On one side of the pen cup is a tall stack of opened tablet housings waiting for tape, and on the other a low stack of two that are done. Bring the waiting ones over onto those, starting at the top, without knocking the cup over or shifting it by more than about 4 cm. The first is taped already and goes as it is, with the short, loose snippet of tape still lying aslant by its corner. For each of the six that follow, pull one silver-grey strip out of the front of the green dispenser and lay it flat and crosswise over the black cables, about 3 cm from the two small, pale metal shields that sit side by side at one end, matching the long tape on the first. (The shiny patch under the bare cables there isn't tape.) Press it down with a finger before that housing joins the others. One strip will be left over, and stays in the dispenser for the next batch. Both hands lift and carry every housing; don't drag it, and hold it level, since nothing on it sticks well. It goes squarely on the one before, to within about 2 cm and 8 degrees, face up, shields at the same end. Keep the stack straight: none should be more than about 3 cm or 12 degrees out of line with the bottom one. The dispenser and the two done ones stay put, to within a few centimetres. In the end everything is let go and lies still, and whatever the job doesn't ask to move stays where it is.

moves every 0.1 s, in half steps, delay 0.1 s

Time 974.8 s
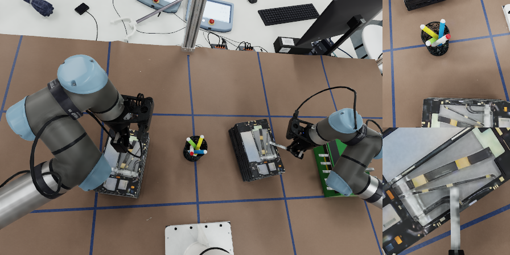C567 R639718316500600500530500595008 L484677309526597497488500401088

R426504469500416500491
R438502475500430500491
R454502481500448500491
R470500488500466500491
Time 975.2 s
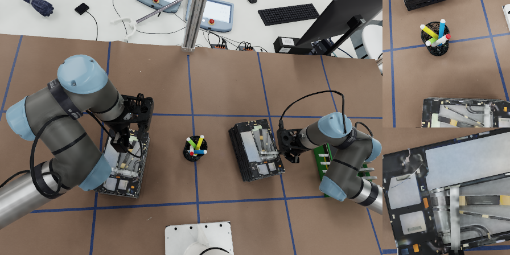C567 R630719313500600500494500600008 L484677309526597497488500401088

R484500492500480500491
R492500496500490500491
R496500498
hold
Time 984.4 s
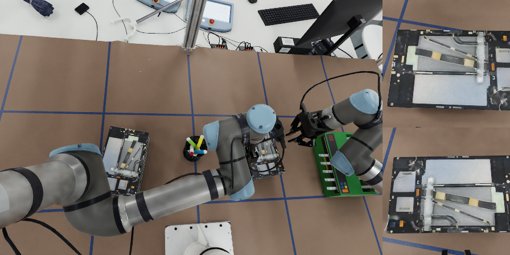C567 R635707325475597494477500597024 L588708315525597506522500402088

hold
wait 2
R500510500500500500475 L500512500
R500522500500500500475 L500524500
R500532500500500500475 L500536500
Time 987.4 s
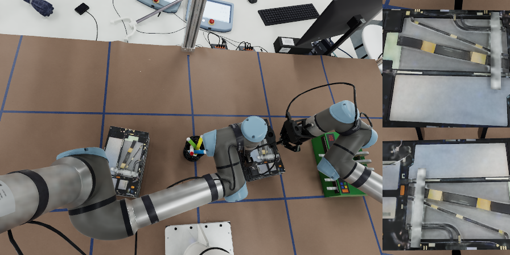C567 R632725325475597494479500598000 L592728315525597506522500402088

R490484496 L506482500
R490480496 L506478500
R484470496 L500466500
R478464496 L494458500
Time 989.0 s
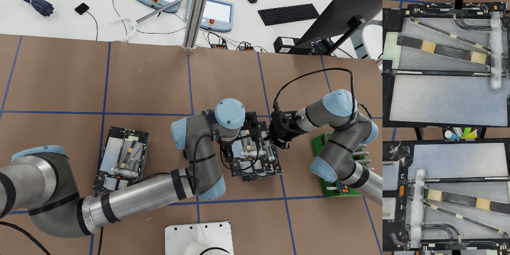C567 R604700319475597496486500599000 L563703313524597503515500401088

R400432475 L412428491500506498500
R416444479 L428440493500506498500
R440460483 L452456495
R458474488 L472470498
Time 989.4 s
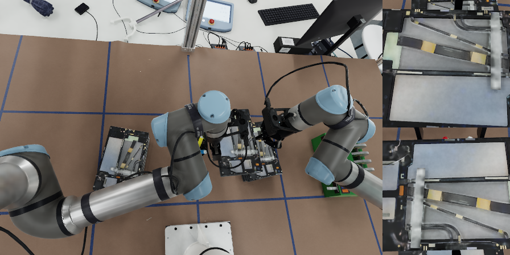C567 R592691317475597497489500599000 L550694312525597503512500401088

R472484490 L486482500
R480490492 L494488500
R486492492 L498492500
R488494494 L502492500
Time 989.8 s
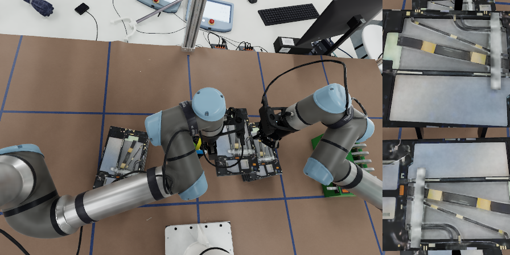C567 R590690317475597497489500599000 L548693311525597503512500401088

R488494494 L502492502
R488494494 L502494502
R478496492500500502500 L492496500
R466500490 L480498500
R456502488500502504500 L470500498500502498500
R448504485 L464500498502504498500
R444506485498502502500 L460502498
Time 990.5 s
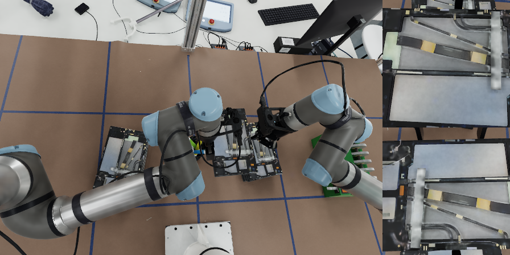C567 R587690316475597498490500599000 L546693311525597502511499401088

R442506485 L458502498
R442506485498502502500 L458502498500504498500
R444506485 L460500498
R444508485 L460500498500504498500
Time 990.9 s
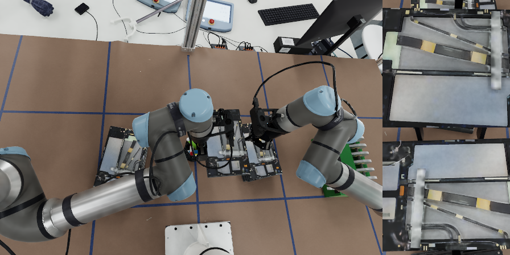C567 R581691315475597498491500600000 L540695311524597502510500400088

R442508483500502502500 L460500498
R442508483 L458502498502506498500
R442508483500502502500 L458502498502506496500
R442506483 L458500498502506496500
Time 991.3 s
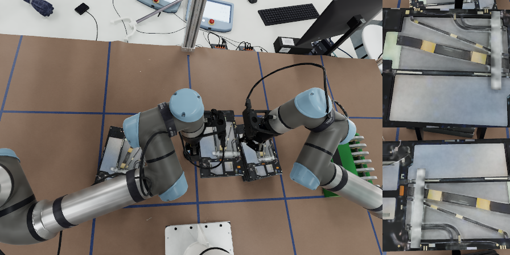C567 R576692314475597498492500600000 L535696310524597502509499400088

R442506483498502502500 L458500496502504496500
R442506483 L458500496500504498500
R444506485498502502500 L460500496
R444506485 L460500498500504498500
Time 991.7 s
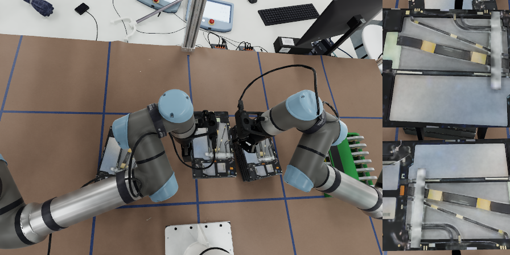C567 R570693313475597498494500600000 L528697310525597501507500400088

R444508485500502502500 L460502498
R442508485 L460502498502504498500
R442508483500504502500 L460502496
R442506483 L460502496502504498500
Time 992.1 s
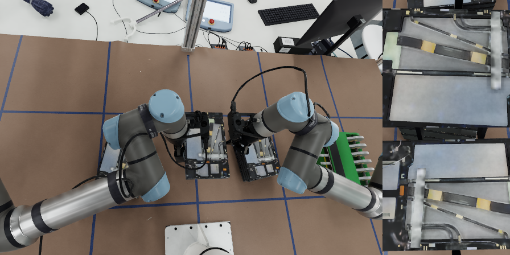C567 R565694312475597499495500600000 L524698309524597501506499400088

R442506483 L458502496502506496500
R440506483 L458502496500506496500
R442506485500502502500 L460500498500506496500
R444506485 L460500498
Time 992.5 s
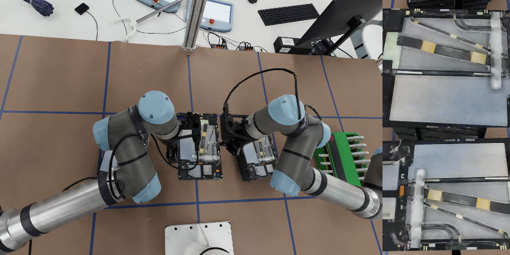C567 R559696311475597499497500600000 L518699309525597501504500400088

R444506485 L462500496
R442506485500502502500 L460502496
R442506485 L460502496502504498500
R440506483498502502500 L460502496
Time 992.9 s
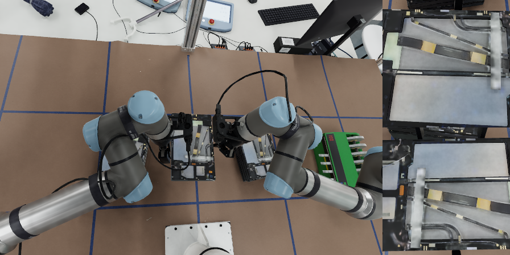C567 R554697310475597500498500600000 L512700308525597500503499400088

R440506483 L460502496
R440506483498502502500 L460502496500506498500
R442504483500502504500 L462502496
R442504483500502504500 L462502496
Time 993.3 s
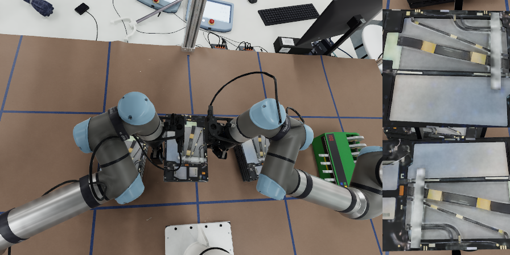C567 R548698309475597500499500600000 L507701308525597500502500400088

R442504485 L462502496
R442504485500502502500 L460502496500504498500
R440504485 L460502496
R440504483500504502500 L460502496502506498500
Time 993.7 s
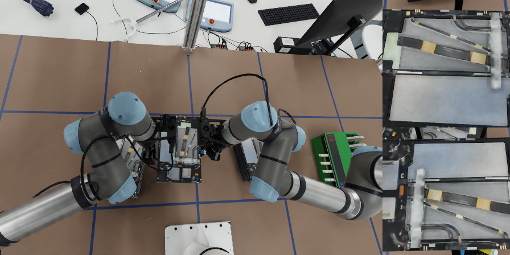C567 R543700308475597500501500600000 L501703307525597499500499400088

R440506483 L460502496502506498500
R440506483 L460502496502506496500
R442504483 L462500496
R442504485498502504500 L462500496
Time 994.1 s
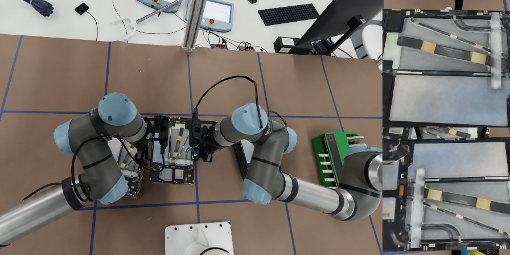C567 R537701306475597501503500600000 L495704307525597499499500400088

R442504485 L462502496500504498500
R442504485 L462502496
R440504483498502502500 L460502496500504498500
R440504483 L460504496
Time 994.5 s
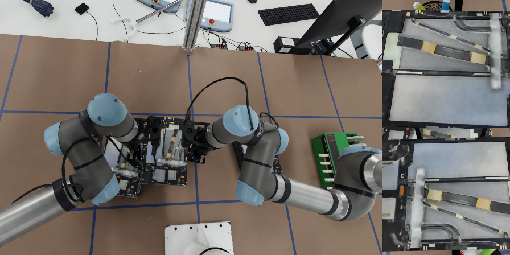C567 R532702305475597501504500600000 L490705306525597499497500400088

R440504483500502502500 L460504496500506498500
R440506483500502502500 L460504496500506498500
R442504483 L462502496500506498500
R442504483500502504500 L462504496
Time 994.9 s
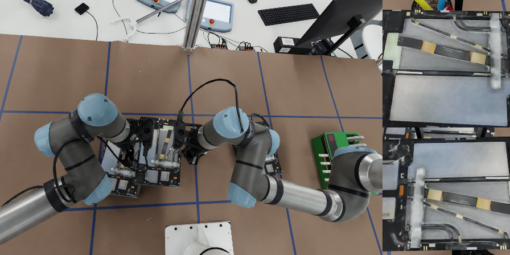C567 R526703304475597501505500600000 L484706306525597498496499400088

R442504485498502504500 L462504496
R440504485498504504500 L462504496500504496500
R440504485 L462506496
R440504483 L460506496500504496500
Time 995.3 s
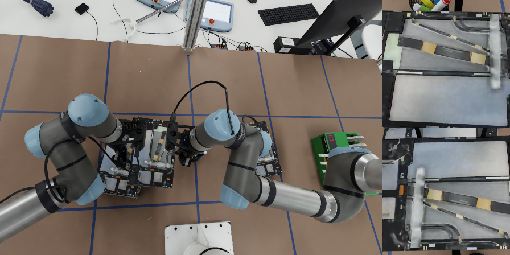C567 R520705303475597501507501600000 L479707305525597498494499400088

R438504483 L460506494500506498500
R438504483500502502500 L460506494
R440504483 L462506496
R440504485 L462506496498504498500
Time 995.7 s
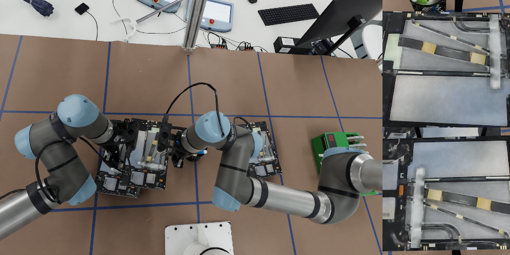C567 R515706302475597501508501600000 L473709305525597497493499400088

R442504485500502502500 L464508496
R440504485 L462508494498504496500
R440504483498504504500 L462508494500506496500
R438504483 L462508494500506496500
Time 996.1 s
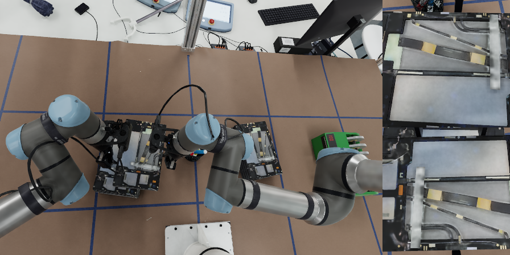C567 R509708301476597502509501600000 L468710304525597496492498400088

R438504483 L462508494500506498500
R440504485 L464508496
R442504485500502504500 L464510494
R442506485 L464512494
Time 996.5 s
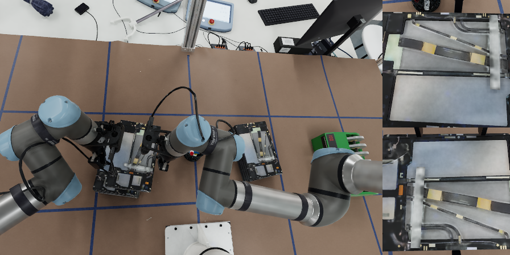C567 R504710300476597501511502599000 L462712304525597496490498400088

R442508485 L464514494
R442510485 L464514494500504498500
R442510485500502502500 L464516494
R440510485 L464516494
